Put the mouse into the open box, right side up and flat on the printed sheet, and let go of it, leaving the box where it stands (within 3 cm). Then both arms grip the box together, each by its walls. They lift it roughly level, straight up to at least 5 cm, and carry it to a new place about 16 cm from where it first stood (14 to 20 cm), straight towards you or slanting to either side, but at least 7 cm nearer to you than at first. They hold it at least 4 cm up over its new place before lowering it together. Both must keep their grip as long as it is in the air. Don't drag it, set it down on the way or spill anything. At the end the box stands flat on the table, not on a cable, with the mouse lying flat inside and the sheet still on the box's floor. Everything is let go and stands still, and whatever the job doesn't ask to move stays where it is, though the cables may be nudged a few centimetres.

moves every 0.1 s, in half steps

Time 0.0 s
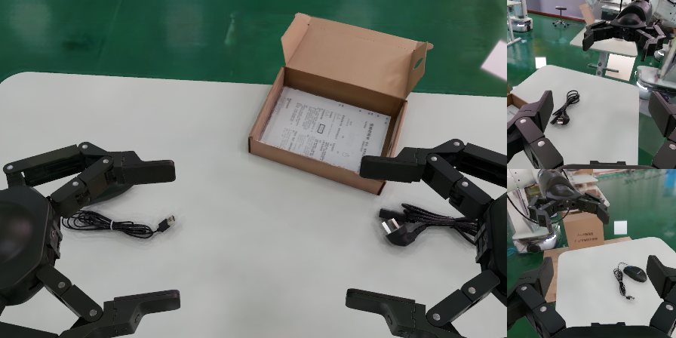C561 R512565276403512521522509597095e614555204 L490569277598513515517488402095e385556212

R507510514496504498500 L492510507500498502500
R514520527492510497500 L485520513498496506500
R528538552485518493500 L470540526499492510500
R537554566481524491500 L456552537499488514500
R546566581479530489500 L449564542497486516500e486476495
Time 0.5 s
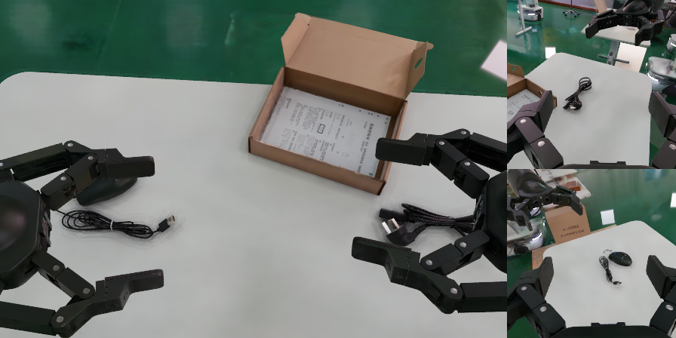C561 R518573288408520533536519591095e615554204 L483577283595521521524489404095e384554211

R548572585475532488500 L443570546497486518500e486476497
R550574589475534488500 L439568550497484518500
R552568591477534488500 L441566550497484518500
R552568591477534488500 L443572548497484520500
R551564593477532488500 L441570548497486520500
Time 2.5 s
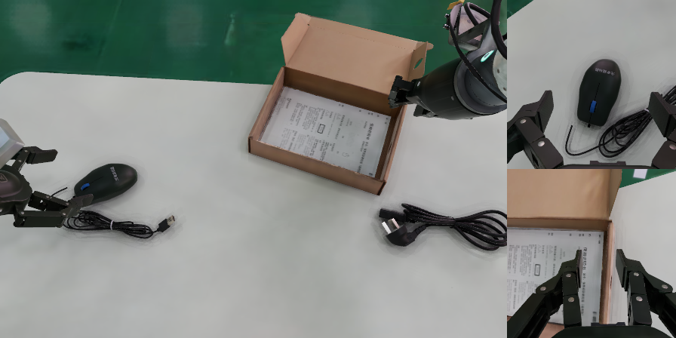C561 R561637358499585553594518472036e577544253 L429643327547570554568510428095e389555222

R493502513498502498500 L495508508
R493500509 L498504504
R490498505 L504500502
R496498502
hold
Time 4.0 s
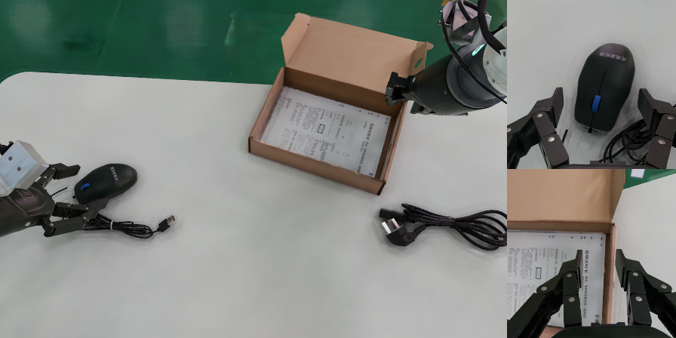C561 R560637359500585553594517472035e574543254 L430658330547566558570512430077e399563227

hold
hold
hold
L500502500502498500463
L500504500502498500463
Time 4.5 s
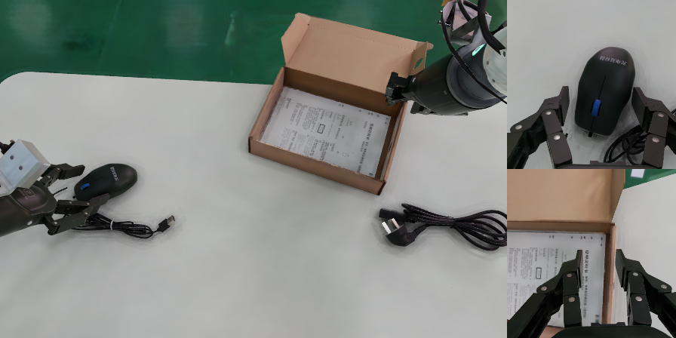C561 R560637359500585553594517472035e574543254 L430657331547566559570513430066e399564227

L496506494500500500475
L494506496498500502484
L498496498498500500484
L500486498498500502484
L504464502498498500490
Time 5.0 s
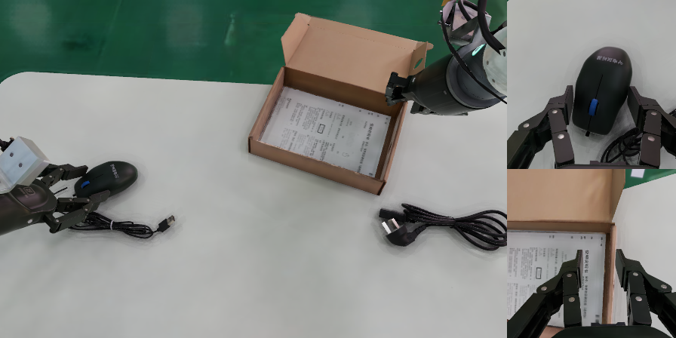C561 R560637359500585553594517472035e574543254 L432655331547566559571511430058e397563225

L507448508500498500490
L504452506498496500490
L507452508498496500490
L500470506
L494482506
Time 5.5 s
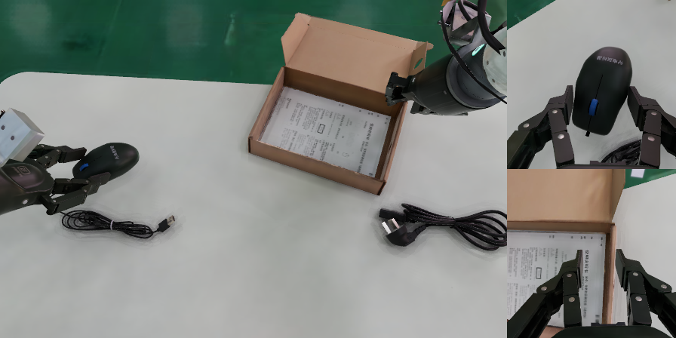C561 R560637359500585553594517472035e574543254 L434644333547566559573509432058e392559222

L496494502
L498496502
hold
hold
L510498503500498498490
L527498508
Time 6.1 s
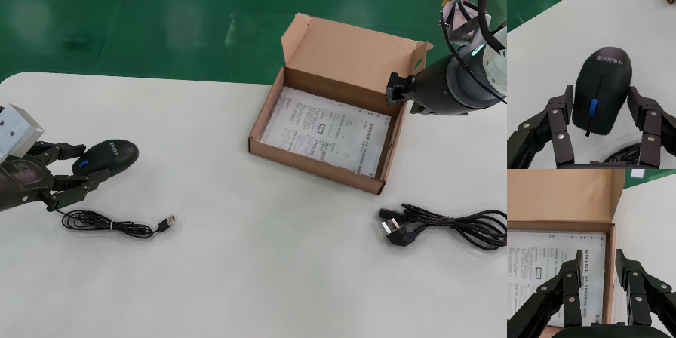C561 R560637359500585553594517472035e574543254 L436643334546566559574509433058e392559222

L555498512498496498490
L577494519498496496490
L600484527502496496490
L611482532502494494490
L618478532502496494490
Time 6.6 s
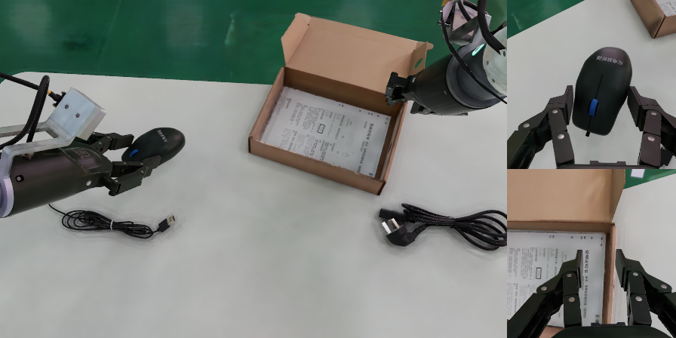C561 R560637359500585553594517472035e574543254 L457642339545565561579503438057e397561226

L615476534502494496490
L621476534504496496490
L623478534504496494490
L624488529500496494490
L626492527500496494490
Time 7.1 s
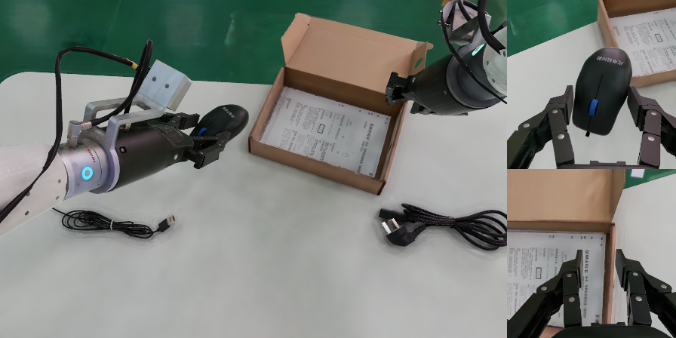C561 R560637359500585553594517472035e574543254 L484638347544564564583499445057e412567236

L628496529500494494490
L628504527499494492490
L620508522499496492490
L608508519500496494490
L583506516500498494490e562494522
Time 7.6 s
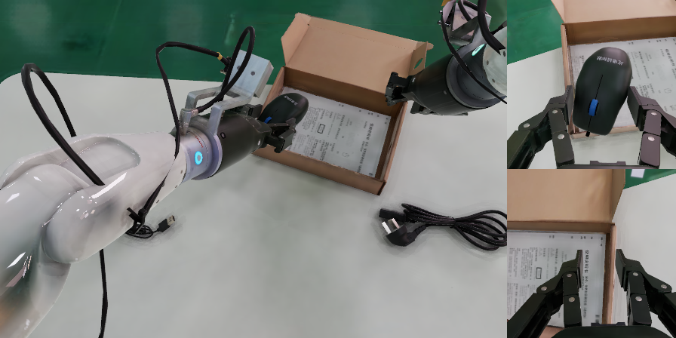C561 R560637359500585553594517472035e574543254 L508641353542563566586495450057e434572241

L569504511e542488521
L537500511502498498490
L524498506
L514500501
hold
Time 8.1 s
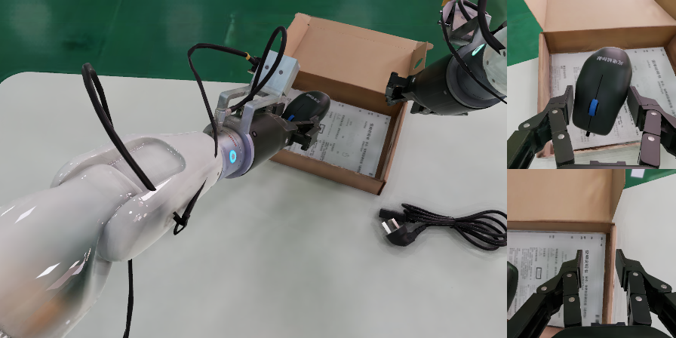C561 R560637359500585553594517472035e574543254 L517642355543561566587493451057e441570244

hold
hold
hold
L502512498
L502522496498500498490
L503542490494498496490
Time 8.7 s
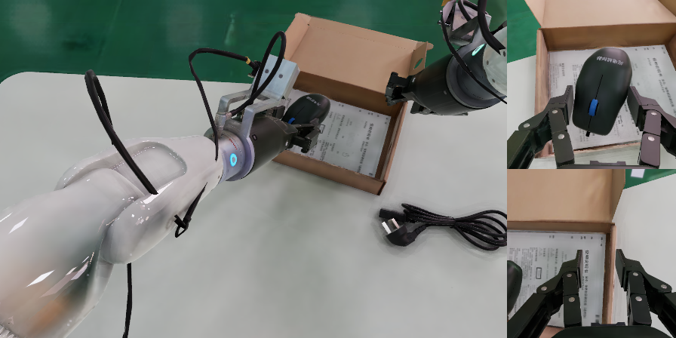C561 R560637359500585553594517472035e574543254 L518645354543562566587491451057e441570245

L503552490494498496490
L502542494
L502526500500498498490
L502514502
L500506504
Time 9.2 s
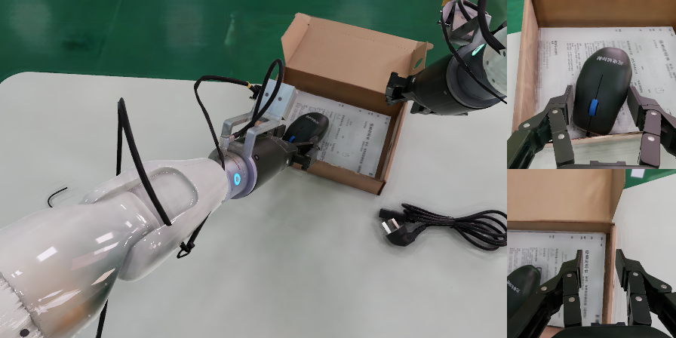C561 R560637359500585553594517472035e574543254 L518654352544562565587488453057e441567248

hold
hold
hold
hold
L498500500498500500514
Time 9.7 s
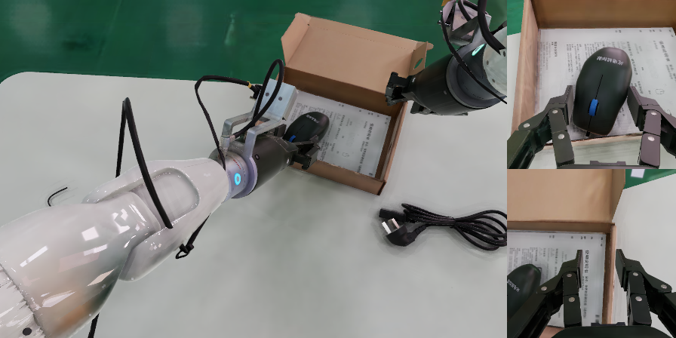C561 R560637359500585553594517472035e574543254 L519654353544562565587488452058e441566249

L498500500498500500512
L498500500500500500509
L496502500
L498504498
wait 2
R500502498 L498490498
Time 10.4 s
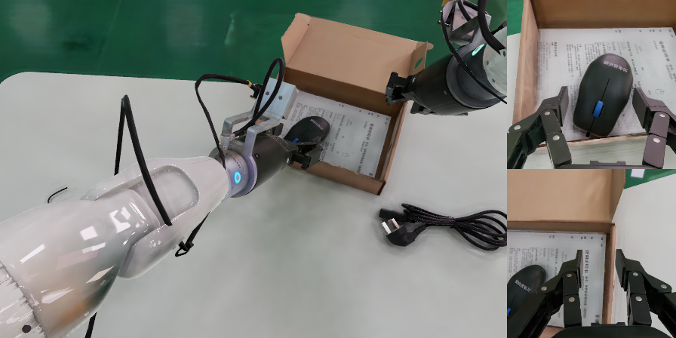C561 R560637359500585553594517472035e574543254 L519654353544563564587488452068e440565249

R500506496 L498478500
R501512490498500500500 L496454500
R507518487496500500500 L494436502
R507518487 L463438521498494500500
R505518488496500502500 L428452537494486498500
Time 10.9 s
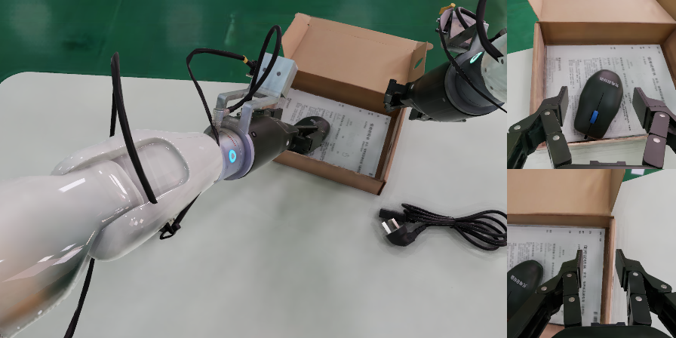C561 R560639357500586552594517472035e574544254 L518643353544563564587487453068e435562251

R503514490 L417476544494484496484
R505510492 L425496539494486496484
R502506494 L444508526494488498472
R506506496 L465502518498492500480
R506504498e502492502 L486500507500498500488
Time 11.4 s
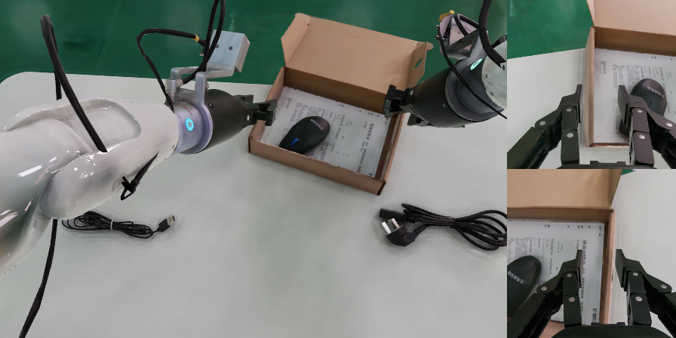C561 R559641356498586551594518472035e575544254 L502641361538566565592483464037e431557253

R506502498e500492504 L494500502
R506496502
R504496504
R504498502
hold
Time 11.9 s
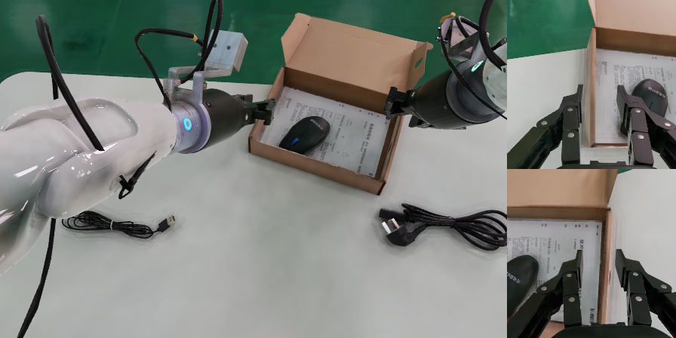C561 R560642356499586550594518472035e575544254 L501641361538566566592483464035e431557253

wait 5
R502510500 L500510500
R502522500 L500520502
R500544496 L504542498
R496558496 L508554495
R494554494498500500492 L510552493498500498492
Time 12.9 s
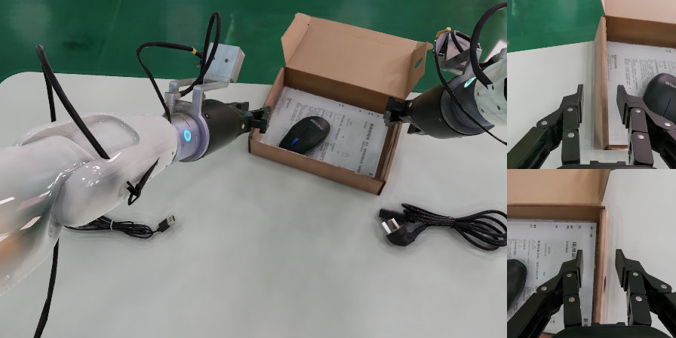C561 R562649356500586551594517472034e572547253 L500649362537566566592484464034e434559252

R490544495498502502492 L512540495498500496492
R488526499498500502468 L512524495498500496468
R490518497498500500472 L510514495498500498472
R490508499500500500484 L508508495500500500484
R494506496500498500488 L502506498500500500490
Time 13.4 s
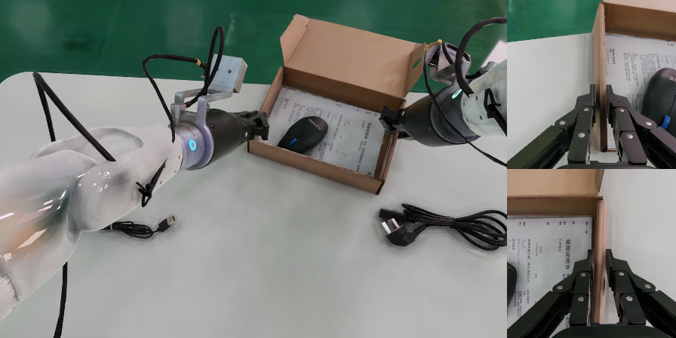C561 R561654356500586550594517471014e568548254 L501653362538565566592483464011e438561252

R496506494500498502488 L502506496500502500490
R496506494498500502488 L502504496498500498490
R496508494e496498502 L502504494
R494506494 L502504494
R494506494 L500506496
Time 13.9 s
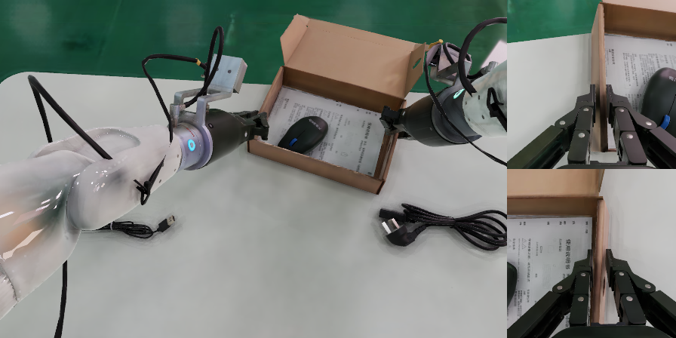C561 R561654356499586550594518471014e569548254 L501653362538565566591483463011e438561252

R496506494 L502506496
R496506494 L502504496
R494506494 L502504494
R496506494 L502504494
R496506494 L502506496
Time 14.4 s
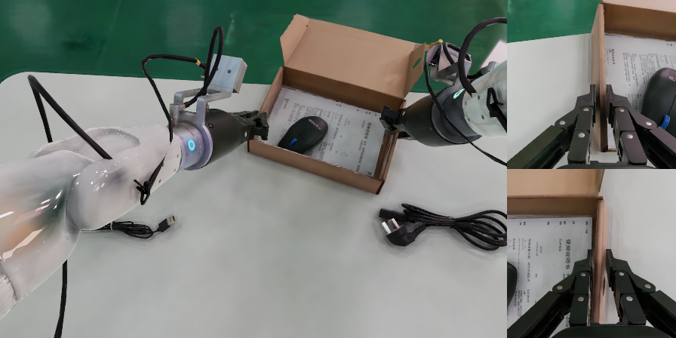C561 R561654356499586550594518471014e569548254 L501653362538565566592483463011e438560252

R496506494 L502506496
R496506494 L502504496
R498498498 L500496498
R500490500 L500488500
R500470500 L500468500
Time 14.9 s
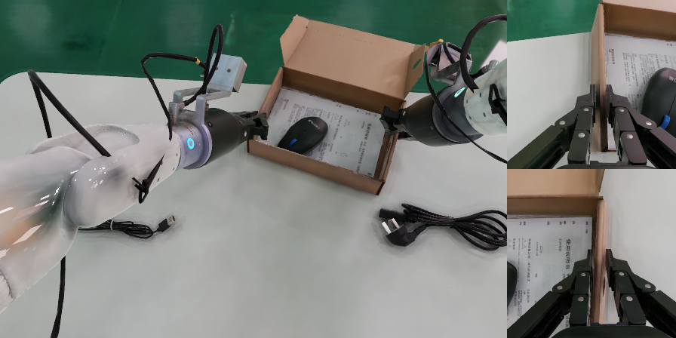C561 R561653356499587549594518471014e569547254 L501652361538566565592483464011e436560253

R500450504 L500450502
R503438508 L500438506
R504436506 L502438506
R504448506 L502448504
R502458506 L500460504
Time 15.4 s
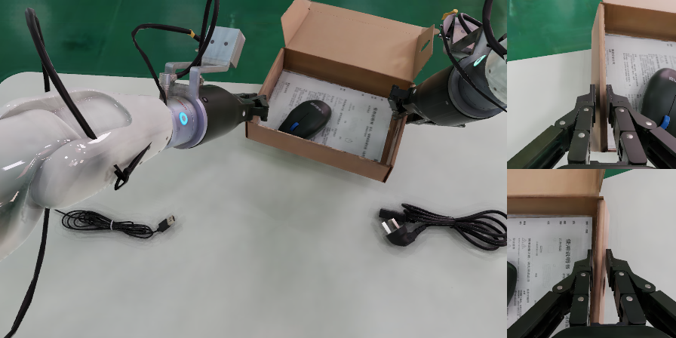C561 R560641356499587549594518471014e574542255 L501641362538566565592483464011e430555254

R502474504 L500476502
R502482506 L502484502
R502492504 L502492502
R502494504 L502494502
R502494504 L502496500
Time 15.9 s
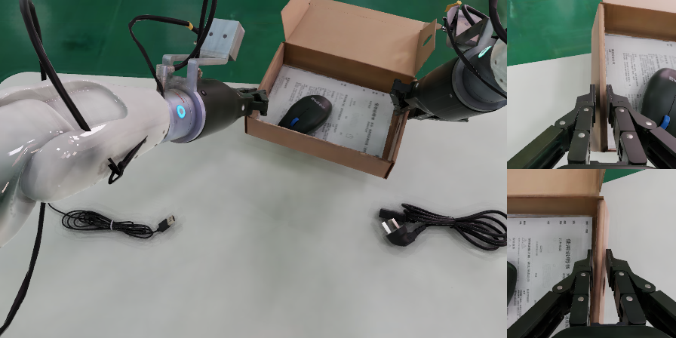C561 R560638356499587549594518471014e575541255 L501638362538566565592483463011e429554254

R502494504 L502496500
R504496504 L504498502
R504496504 L504498502
R502496504 L502498500
R502494504 L502496500
R502494504
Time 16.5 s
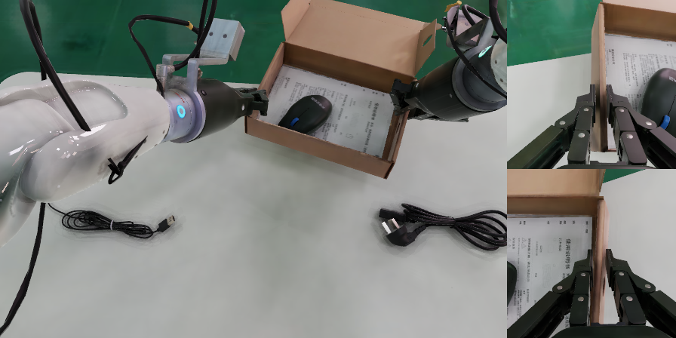C561 R560638356499587549594518471014e575541255 L501638362538566565592483463011e429554254

R502496504
R502496504
R504496504
R504496504
R496496498 L496498496
R490496495 L489500493
R475500480 L473504482
R460502469500502498490 L458506475500502500490
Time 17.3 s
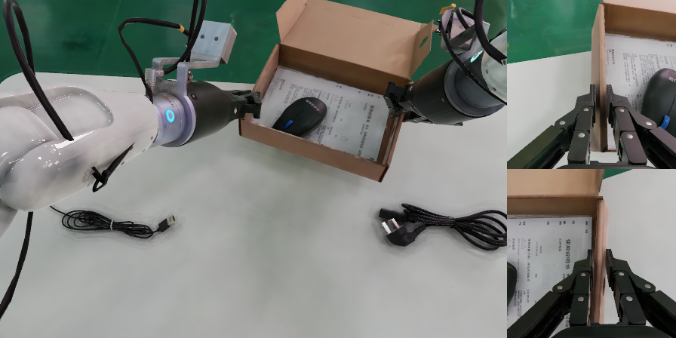C561 R557638353500587550594518469014e576542254 L497637360539565565591483463011e424554252

R443504458500502498490 L442508466500504500490
R431504453502502500490 L429506461500504500490
R424506449500502500490 L423508457498504500490
R424506449500502500490 L423510455498504500490
R425502453 L423506459
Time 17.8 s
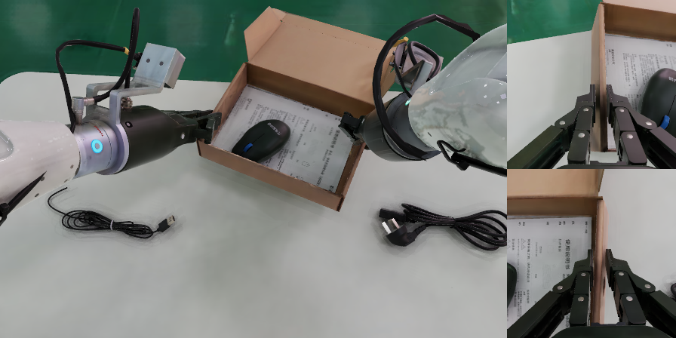C561 R540639340502587550592518465013e574547253 L481638350542565563589483459011e407553244

R429504455500500498490 L427508459500502500490
R441504464 L440508468
R450502471502500500490 L450508475498502500490
R469500482e474528494 L467506484
R479498491e477526494 L477504492
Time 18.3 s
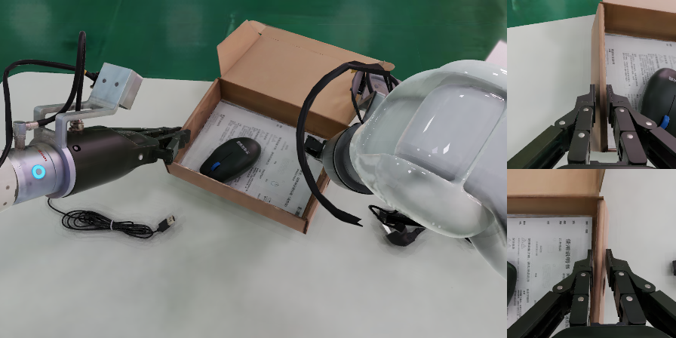C561 R529640333503587550592518464014e567552253 L470639343543565562588483457011e397549238

R490500497 L488504497
R494504498 L494506496
R496508502 L496512498
R498514502 L496520500
R500526500 L498532500
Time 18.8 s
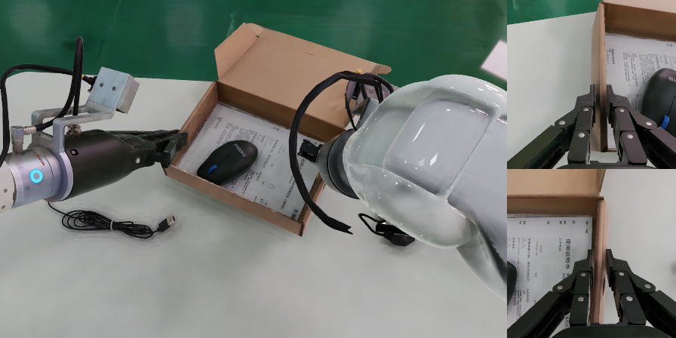C561 R528642332503586550592518464014e566554251 L469641343543565562588483457011e397550237

R500536500e485532485 L498540498
R498540500e483536481 L498546496
R498544498 L498548496
R500536498 L500542496
R500528500 L500534498
